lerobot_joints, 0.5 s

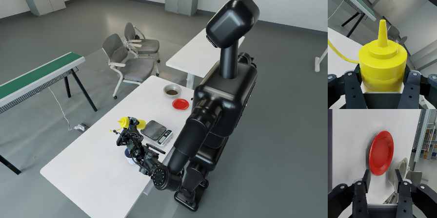R joints 0 -52 8 90 -19 -20 43, 246 -318 74, 80 24 -55, 52 16 84, 46. L joints -7 35 -53 -83 85 2 -19, 442 216 213, 84 -51 -17, -23 -63 74, 59. Camera -117 664 1010, 39 -59 -71, -83 -55 0
{"right_j1.pos": -0.2, "right_j2.pos": -52.2, "right_j3.pos": 8.0, "right_j4.pos": 89.5, "right_j5.pos": -18.9, "right_j6.pos": -19.7, "right_j7.pos": 42.8, "right_grip.pos": 53, "left_j1.pos": -7.3, "left_j2.pos": 34.7, "left_j3.pos": -53.4, "left_j4.pos": -83.5, "left_j5.pos": 84.9, "left_j6.pos": 2.1, "left_j7.pos": -18.9, "left_grip.pos": 68}

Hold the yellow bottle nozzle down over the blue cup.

{"right_j1.pos": -0.2, "right_j2.pos": -52.2, "right_j3.pos": 8.0, "right_j4.pos": 89.5, "right_j5.pos": -18.9, "right_j6.pos": -19.7, "right_j7.pos": 42.8, "right_grip.pos": 52, "left_j1.pos": -18.0, "left_j2.pos": 31.2, "left_j3.pos": -38.5, "left_j4.pos": -73.3, "left_j5.pos": 121.4, "left_j6.pos": 16.1, "left_j7.pos": -7.7, "left_grip.pos": 21}
